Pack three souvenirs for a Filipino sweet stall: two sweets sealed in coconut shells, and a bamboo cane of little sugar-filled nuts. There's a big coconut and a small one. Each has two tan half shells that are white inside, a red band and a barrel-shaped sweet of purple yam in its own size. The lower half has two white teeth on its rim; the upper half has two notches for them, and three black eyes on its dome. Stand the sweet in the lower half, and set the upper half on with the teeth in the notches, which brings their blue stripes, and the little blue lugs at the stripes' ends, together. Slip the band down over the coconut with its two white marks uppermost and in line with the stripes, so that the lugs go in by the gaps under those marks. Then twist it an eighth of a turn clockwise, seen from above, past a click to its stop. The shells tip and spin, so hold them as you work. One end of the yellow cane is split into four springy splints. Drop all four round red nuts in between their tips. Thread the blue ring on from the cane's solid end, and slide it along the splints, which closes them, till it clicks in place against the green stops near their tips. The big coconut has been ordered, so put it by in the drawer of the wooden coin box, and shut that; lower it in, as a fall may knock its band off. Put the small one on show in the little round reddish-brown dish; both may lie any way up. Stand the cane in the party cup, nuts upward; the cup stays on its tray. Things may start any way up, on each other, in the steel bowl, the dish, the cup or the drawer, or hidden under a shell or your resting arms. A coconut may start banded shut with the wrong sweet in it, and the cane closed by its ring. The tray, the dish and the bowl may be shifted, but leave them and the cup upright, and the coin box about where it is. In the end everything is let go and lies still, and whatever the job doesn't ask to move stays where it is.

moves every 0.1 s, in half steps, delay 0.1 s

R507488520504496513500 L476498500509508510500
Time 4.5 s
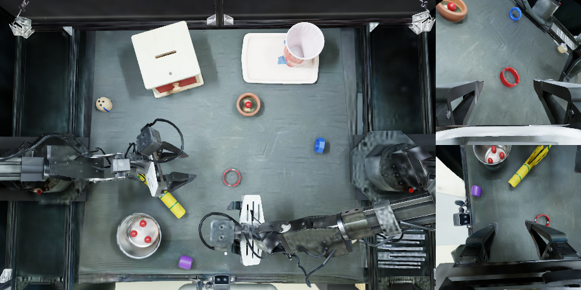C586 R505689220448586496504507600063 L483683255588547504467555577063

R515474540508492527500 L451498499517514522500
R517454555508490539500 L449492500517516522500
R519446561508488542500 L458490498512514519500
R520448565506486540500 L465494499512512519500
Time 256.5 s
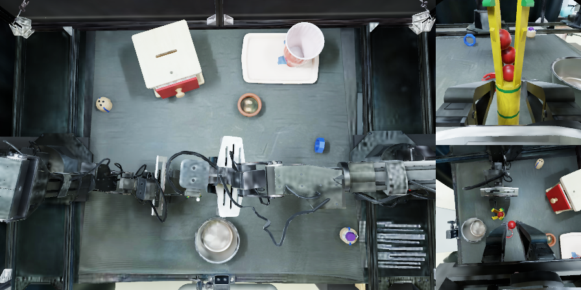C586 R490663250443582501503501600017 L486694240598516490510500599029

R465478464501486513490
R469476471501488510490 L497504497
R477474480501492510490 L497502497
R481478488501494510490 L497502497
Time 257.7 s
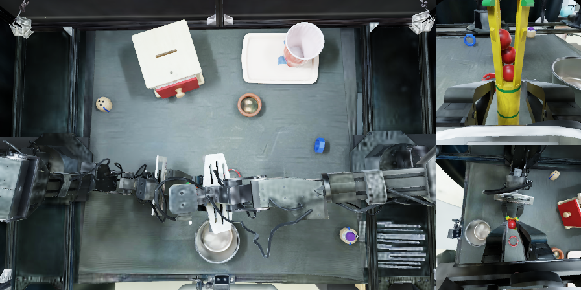C586 R484666242440580495491500600017 L486694240598516490510500599029

R494482500
R494480503 L497504497
R496482501 L497504500
R494482503 L497502497
R496484504 L497502497
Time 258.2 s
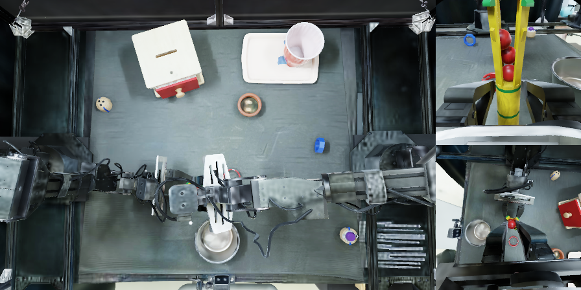C586 R484666242440580494491500600017 L486694240598516490510500599029

R497484503 L497504497
R497484500
R497486500 L497502497
R499492501 L497504500
R499494501 L497502497
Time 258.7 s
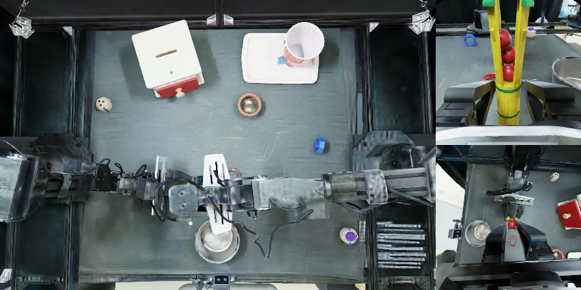C586 R484665242439579494491500600017 L486694240598516490510500599029

R499496501 L497504500
L497504500
L497504497
L497502497
L497504497
L497504497
L497504497
hold
L497502497
L497504500
R500500500500502500540 L497504500
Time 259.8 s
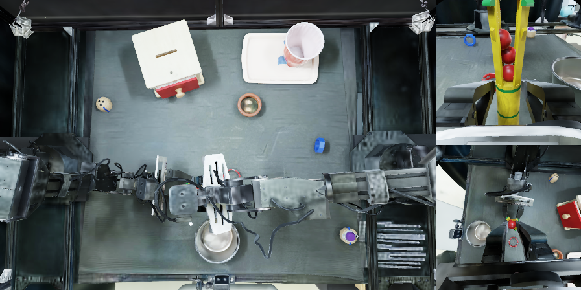C586 R484665242439579494491500600017 L486694240598516490510500599029

R499498501501502501540 L497502497
R501500499500500500538 L497502497
R500500500500500500518 L497504497
R500500500500500500505 L497502497
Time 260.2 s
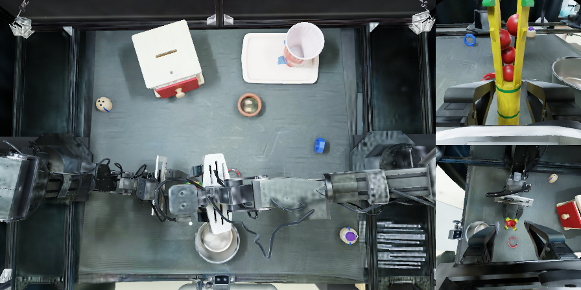C586 R484664242438579494491500600061 L486694240598516490510500599029

R500502497 L497504497
L497502497
L497502497
R506490500
R510480499499500499500
R538484506499502493500
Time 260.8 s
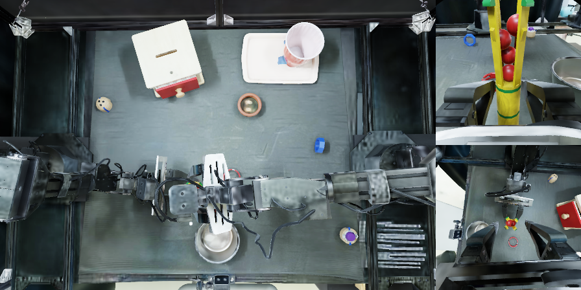C586 R484663242439579494491500600062 L486694240598516490510500599029

R563492516499504490500
R581504522501504489500 L497504497
R561514518499504490500 L497504500
R563520519499506487500 L497504497
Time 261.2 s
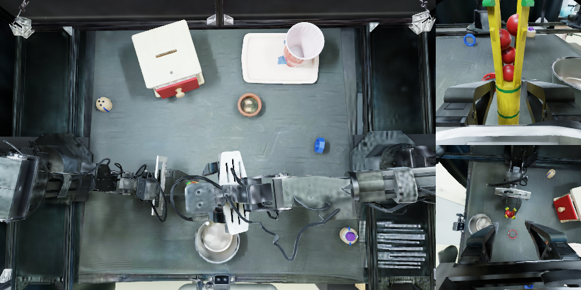C586 R494660244441580495492500600062 L486694240598516490510500599029

R574522520499506487500 L497502497
R587522522499506484500 L497504497
R563522519499506487500 L497504497
R563524519499506487500
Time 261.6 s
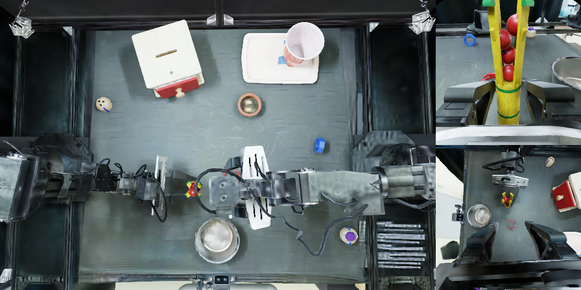C586 R506660246445583496494501600062 L486694240598516490510500599029

R575526521499506484500 L497502497
R586524525501506483500 L497502497
R564524518501506486500 L497504500
R566528516499504484500 L497502497
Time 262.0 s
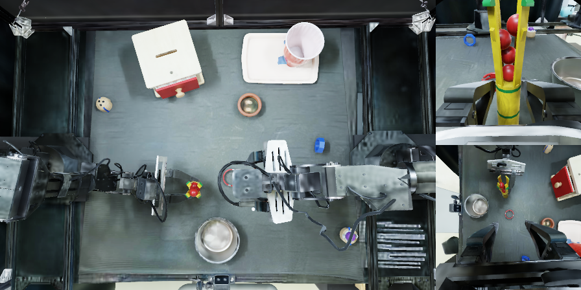C586 R518660249449586497497501600062 L486694240598516490510500599029

R574530520499506484500 L497504497
R588528523500506482500 L497504500
R564526518499504484500 L497504497
R564532518499504484500
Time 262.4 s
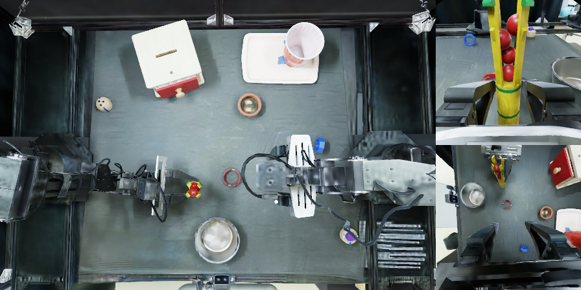C586 R529660252453588499500501600062 L486694240598516490510500599029

R574538520500504482500 L497502497
R585540526500506479500
R559534517499506484500 L497502497
R554544519500504482500 L499498499
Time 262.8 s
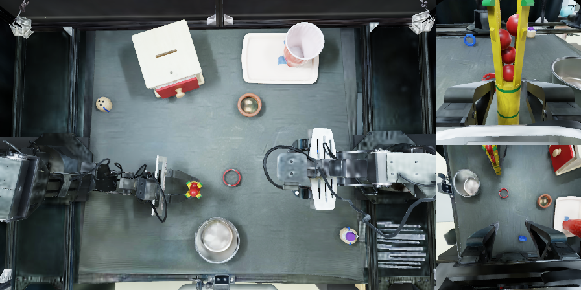C586 R541662255458591500502501600062 L486694240598516490510500599029

R563558522500504479500 L497496497
R569562529498508477500 L499490499
R566570529500508476500 L497484500
R561580529499508474500 L499478499
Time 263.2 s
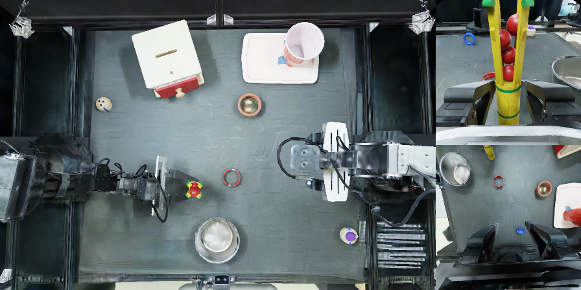C586 R550668259465594501506501600062 L486694240598518490510500599029

R559586527499506474500 L499470499
R541566519498506480500 L501470501
R540564521498506480500 L503466503499500493490
R547574522498506477500 L503462506499498493490
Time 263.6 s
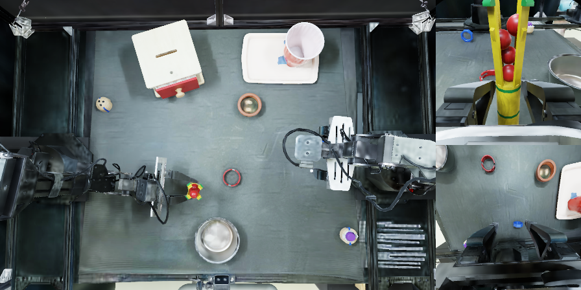C586 R557677263473596502509500600062 L485693239597521489512500599029

R555586529499508474500 L503456506498498491490
R543568521497506479500 L504460507499498490490
R544568519497504479500 L503462506500498492490
R544570519497504479500 L504462507500498492490
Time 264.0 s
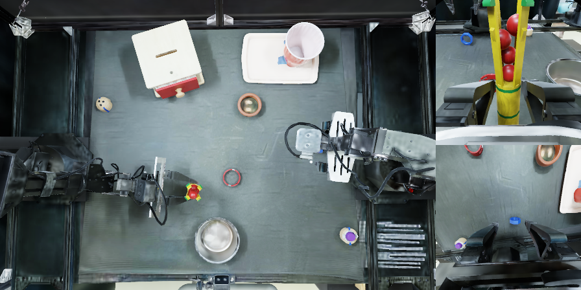C586 R563686267481598503512500599062 L485690239597520488512500599029

R547570520497506479500 L504460507499498493490
R543564515497506479500 L504464507499498493490
R539556511497504481500 L505466509499498493490
R531542505497502484500 L504470507500498492490
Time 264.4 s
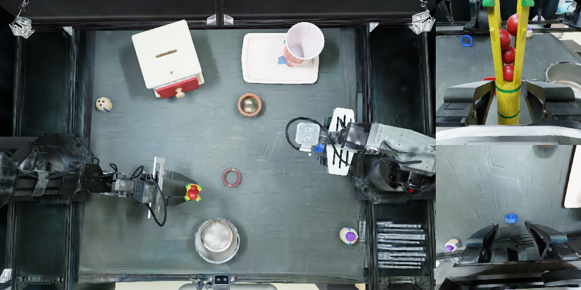C586 R568694270487599503515499599062 L485688239597521488512500599029

R525530501496500487500 L504462507499498490490
R521524497496500490500 L505458509499498490490
R519522497496500490500 L505454509499496490490
R517522495496502490500 L505464509499496493490
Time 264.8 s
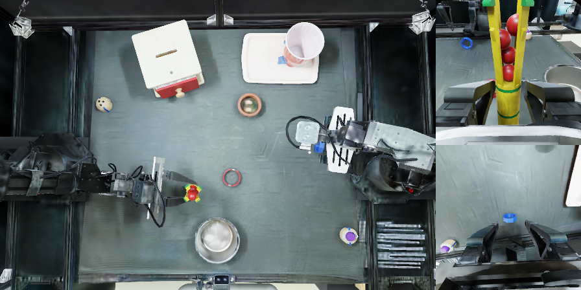C586 R569695271488599503515499599062 L485686239597520488512500599029

R519522497496502490500 L505464509499498493490
R513516496498500491500 L507462507500498492490
R507508499 L507456507499498490490
R506506497 L507456507499498490490
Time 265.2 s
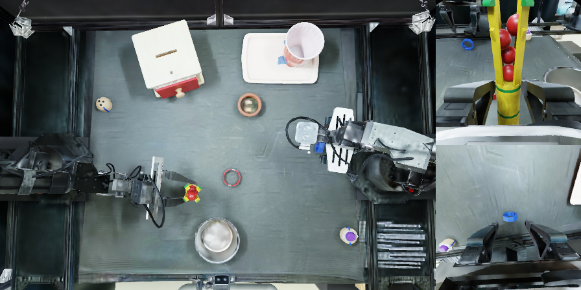C586 R571697271492600502515499599062 L485684239597521488512500599029

R504502499 L508462509499496490490
L507468507499496490490
L508470506499498490490
L508472503499498490490
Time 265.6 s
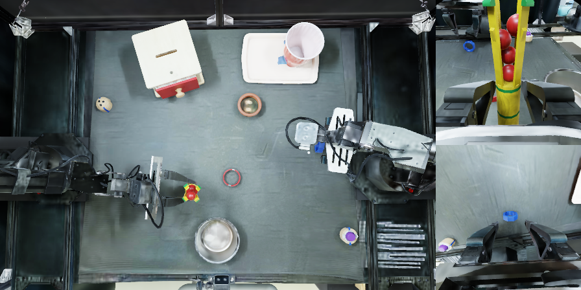C586 R571697271493600502515500599062 L485683239597521489511500599029

L508472506499498490490
L508472506499498490490
L508476506499498493490
L505482503
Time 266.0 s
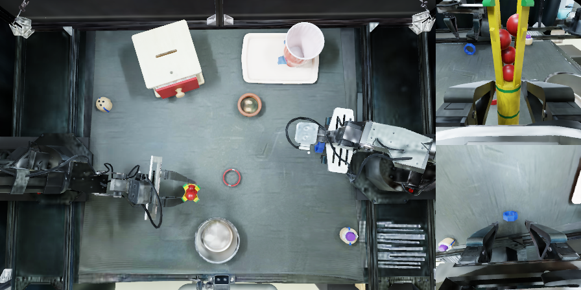C586 R571697271493600502515500599062 L485681239598518489511500599029

L504490502
L504494504
hold
hold
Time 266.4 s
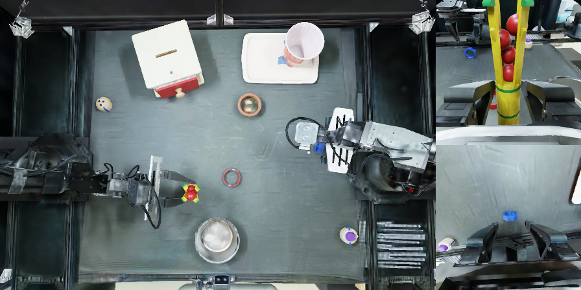C586 R571697271493600502515499599062 L485679240598517489511500599029

hold
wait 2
R499506499498500486500
R503512497496500471500
R499514496495500464500
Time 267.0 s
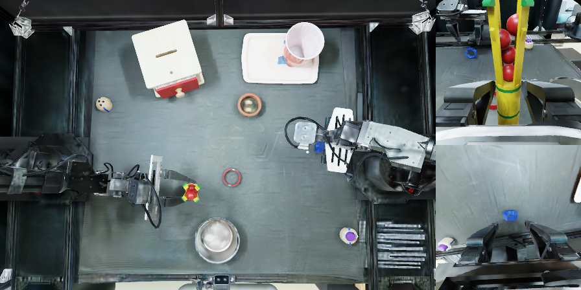C586 R573699270502600500516500599062 L486679240598517489511500599029

R493512498496498463500
R490522498497498476500
R492528500499496487500
R492526500
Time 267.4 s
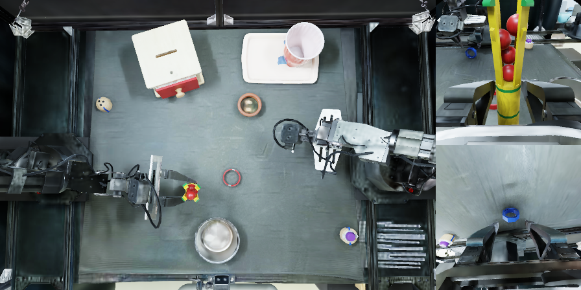C586 R573703270521598497516500599062 L486679240598517489511500599029

R492522500
R493520498
R497520497
R502518496
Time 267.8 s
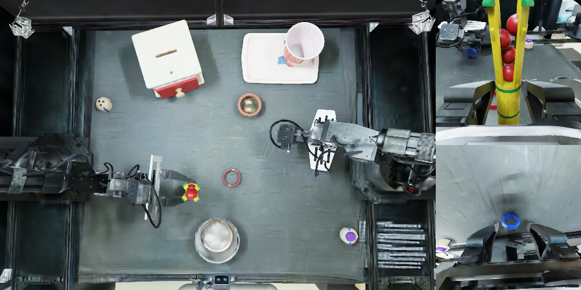C586 R572707271520598497516499599062 L486679240598517489511500599029

R500516497
R502516496
R502514496
R500508494
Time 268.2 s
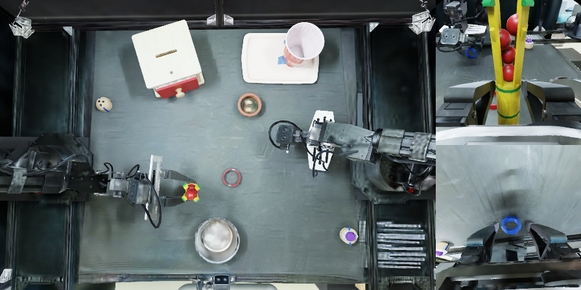C586 R572710271520598497516499599062 L486679240598517489511500599029

R500502497
R502500496
R502500496
hold
hold
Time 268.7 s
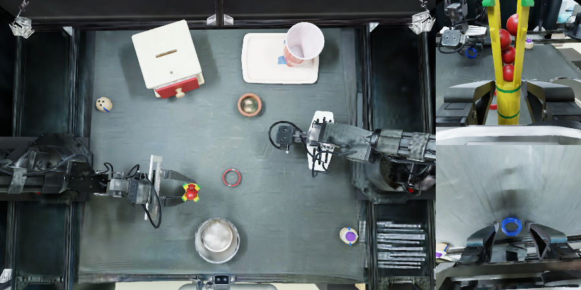C586 R572710270520598498515499599062 L486679240598517489511500599029

hold
hold
hold
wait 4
R500500500500500500460
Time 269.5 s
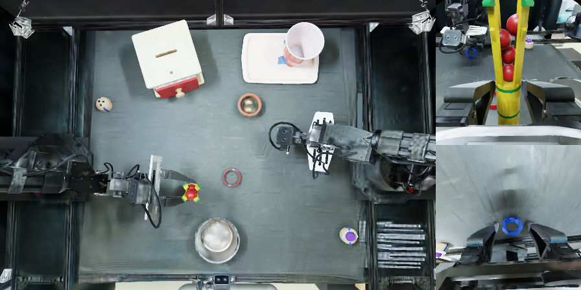C586 R572710270520598498515499599062 L486679240598517489511500599029

R500500500500500500460
R500500500500502500460
R500500500500500500460
R499500501500500500460
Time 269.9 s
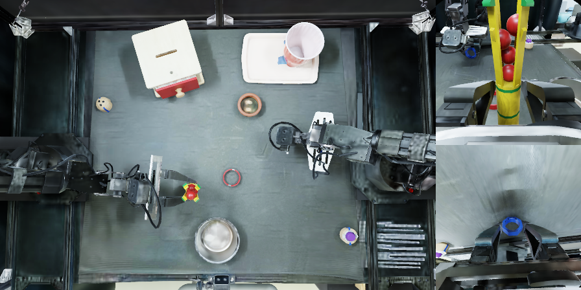C586 R572710270520598498515499599042 L486679240598517489511500599029

R500500500500500500460
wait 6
R496464498
R493428498501500504490
R467422490503498519490
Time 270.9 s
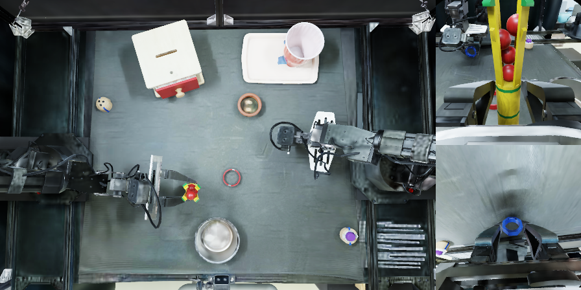C586 R573705270520598498515499599042 L486679240598517489511500599029

R441432483504496531490
R425446476503494540490
R419450476505494544490
R439466482502498533490
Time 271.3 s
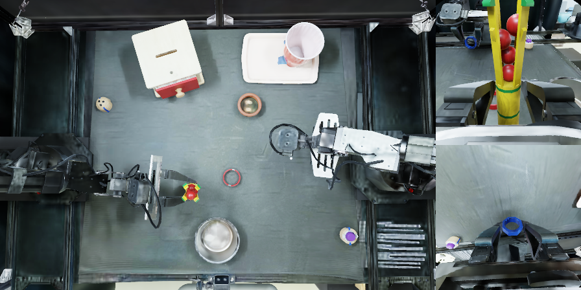C586 R564696266501600501512499599042 L486679240598517489511500599029

R437466484502498533490
R429462480504496537490
R440466484503496530490
R435464481502496533490
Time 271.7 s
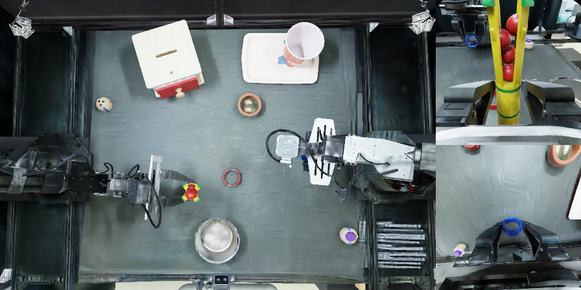C586 R555692263483599502510499600042 L486679240598517489511500599029

R428458479502496538490
R439464482504496531490
R435466481504496534490
R425466479502496541490
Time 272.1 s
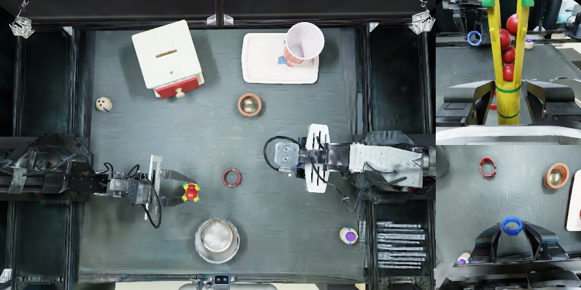C586 R546688260466594503508499600042 L486679240598517489511500599029

R414470475502494547490
R417480473500494548490
R420496470499494547490
R422508470497494545490
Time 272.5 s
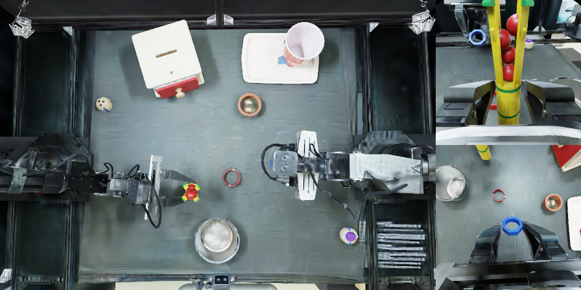C586 R532685256441581502505501600042 L486679240598517489511500599029

R422520470496494544490
R424530472495494542490
R445524477497496530490
R444526480497498530490
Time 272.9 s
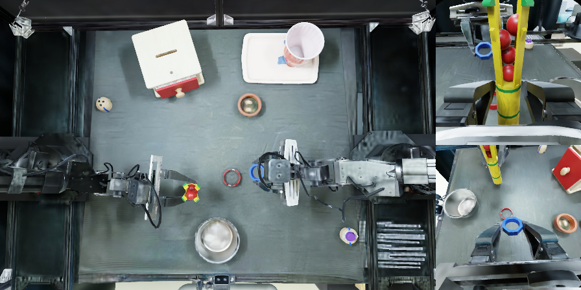C586 R520689251423564498500503600042 L486679240598517489511500599029

R439530477497500532490
R444526480498500528490
R445528477501498531490
R436530477501500537490
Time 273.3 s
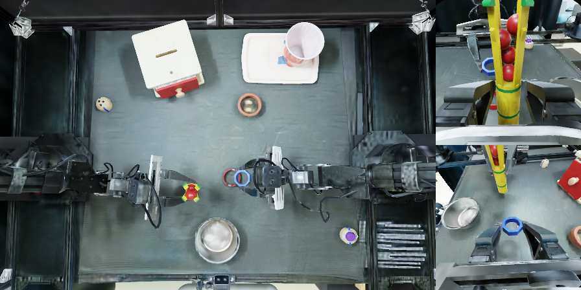C586 R511695247414551497499505600042 L486679240598517489511500599029

R444520480502500533490
R442514480505500536490
R432516481505500541490
R427514482504500537490
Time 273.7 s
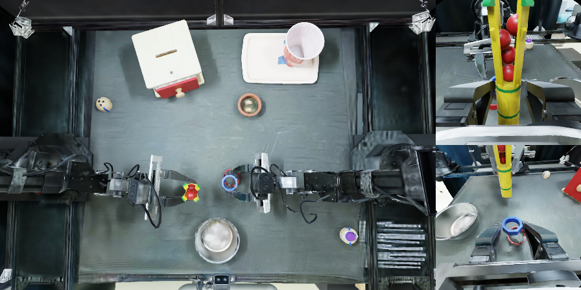C586 R501701244406533497498502600042 L486679240598517489511500599029

R427508485503500530490
R451500493502502517490
R455492495502500511490
R455490497501500507490
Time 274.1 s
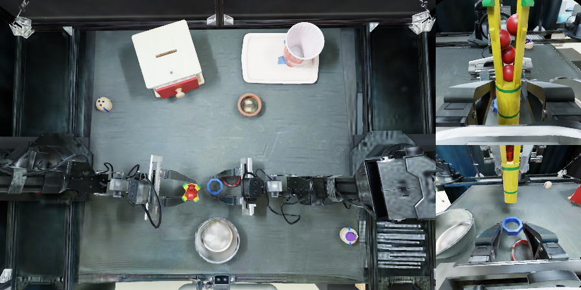C586 R492704242403523498498501600042 L486679240598517489511500599029

R453490499
R466490501
R471490504
R471488504
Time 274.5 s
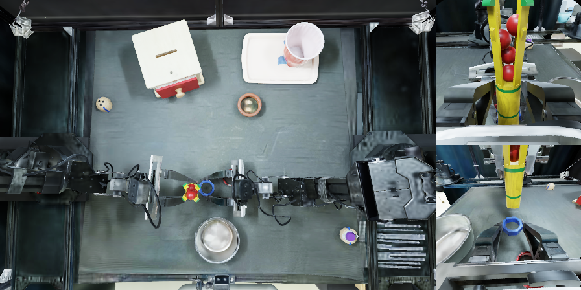C586 R487704241403522497497501600042 L486679240598517489511500599029

R473488506
R473488506
R474490507
R473488508
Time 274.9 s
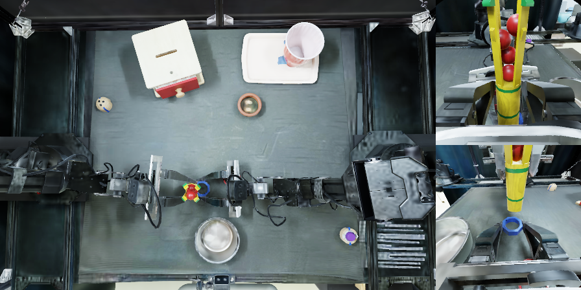C586 R484705241403522497497501600042 L486679240598517489511500599029

R474488510
R478486509
R485486508
R488486508
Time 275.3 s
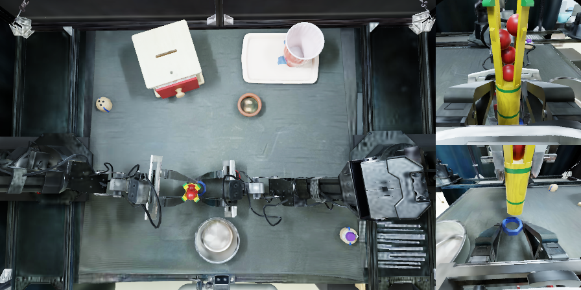C586 R482705241403522497497501600042 L486679240598517489511500599029

R488486508
R490486507
R493488507
R493490507
R496488504
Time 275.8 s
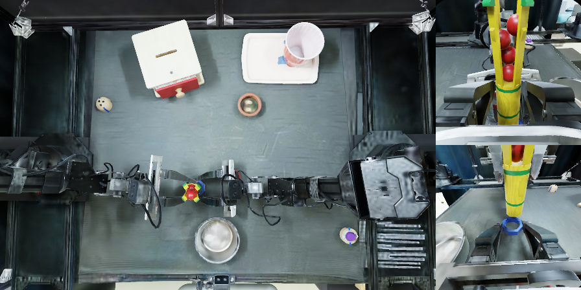C586 R481704241402521498498500600042 L486679240598517489511500599029

R499496501
R499496501
hold
hold
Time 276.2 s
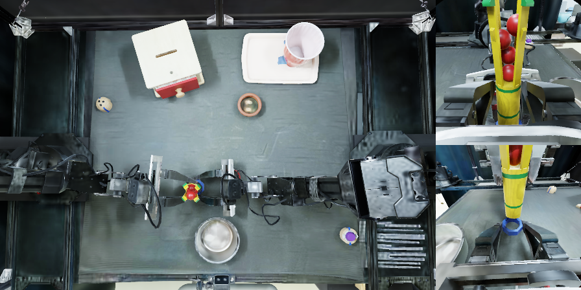C586 R480704242402521498498500600042 L486679240598517489511500599029

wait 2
L500500497499500493490
L500500494498502486490
L499512496499502490490
L496522496
L495534497
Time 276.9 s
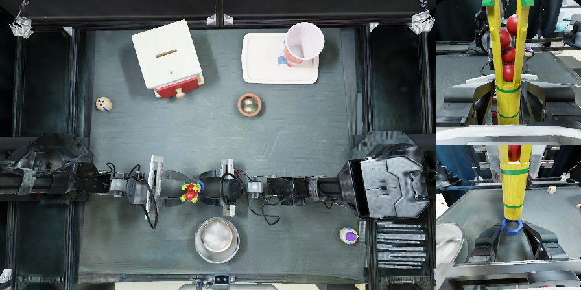C586 R480704242402521498498500600042 L486679239599510489511499599029

L496534498
L495536497
L493540498
L493540498
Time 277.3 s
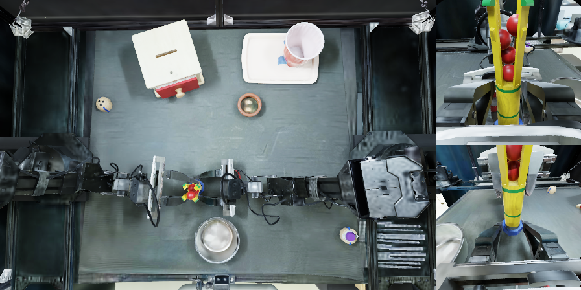C586 R480704242402521498498500600042 L487684239599510489511499599029

L493540498
L494536500
L494524500
L496520498
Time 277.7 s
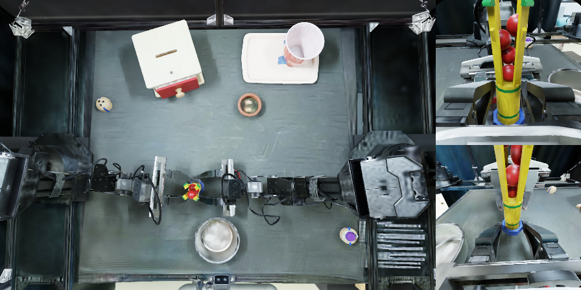C586 R480704242402521498498500600042 L486689239599510489511499599029

L496522498
L496524498
L496524498
L497524500
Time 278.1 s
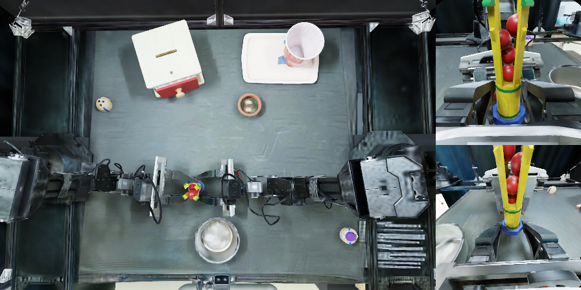C586 R480704242402521498498500600042 L486691239599510489511499599029

L497516500
L497512500
L497508497
L497508497
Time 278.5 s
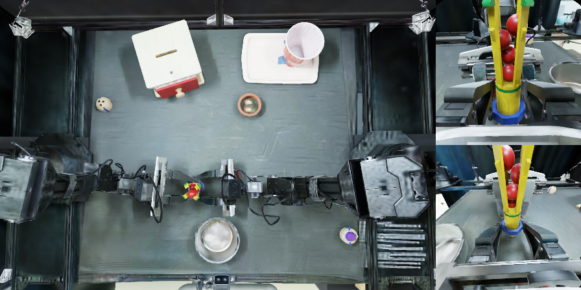C586 R480704242402521498498500600042 L486692239599510489512499599029

L497508500
L496508498
L497506500
L497506500
L499504499
L499504499
L497504500
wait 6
L499502499500500500521
L499500499500500500521
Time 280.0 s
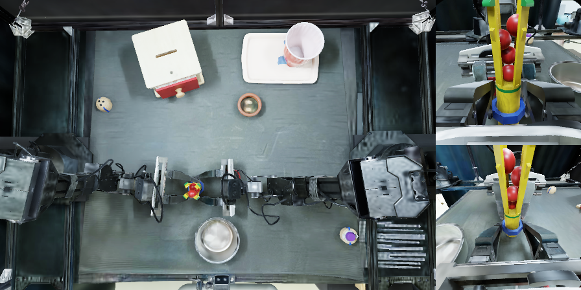C586 R480704242402520498498500600042 L486693239599511489511500599031

L500500500500500500518
L503496503
L504496504
L503496503
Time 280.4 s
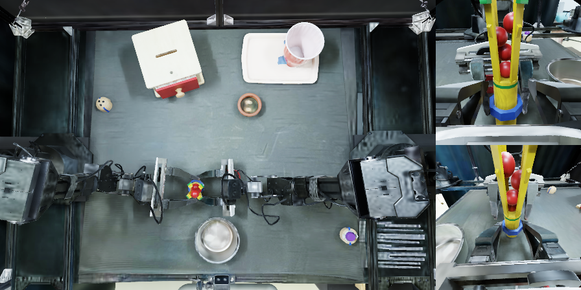C586 R480704242402520498498500600042 L485694239599512488512500599049

L503496503
L491496505
L480496505
L460500506
L449502508
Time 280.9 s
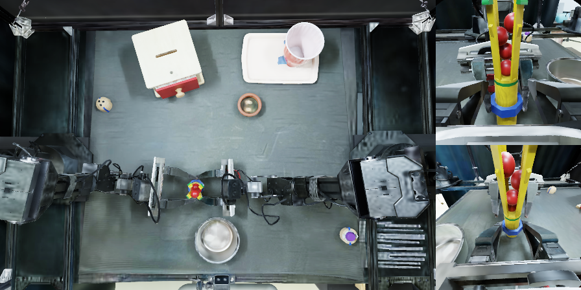C586 R480704242402520498498500600042 L482694239599511489512500599049

R499486499 L461522505
R500474500 L479540500
R501466499 L493552498
R503464500 L497552497
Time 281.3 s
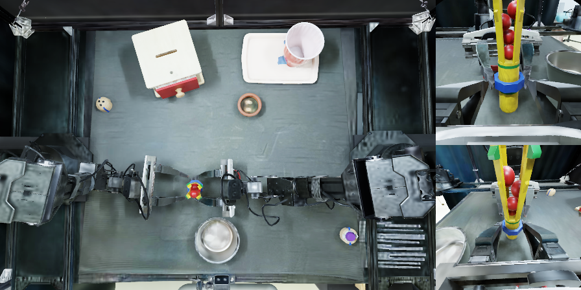C586 R480699241402519498498500600042 L477699240599511489511500599049

R504480499 L503532497
R503484500 L517516498
R504482502 L527506494
R504482502 L529504496
